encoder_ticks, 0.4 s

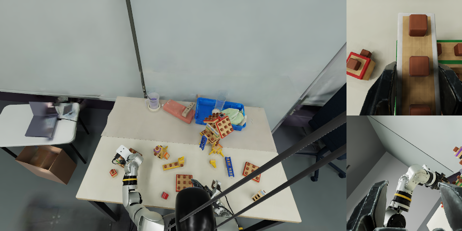R joints 18 -23 9 -26 80 23 43, 207 -41 172, 53 73 43, 61 2 -79, 49. L joints -41 38 3 21 -80 38 77, 362 352 85, 36 63 -69, 86 -50 -1, 32. Camera -103 78 1016, 66 -1 -75, 2 -100 3
2248,1789,2147,1747,2963,2313,2534,49,1585,2485,2084,2290,1136,2485,2925,32

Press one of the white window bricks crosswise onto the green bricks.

2248,1789,2147,1747,2963,2313,2534,49,1609,2490,2097,2268,1123,2487,2922,0
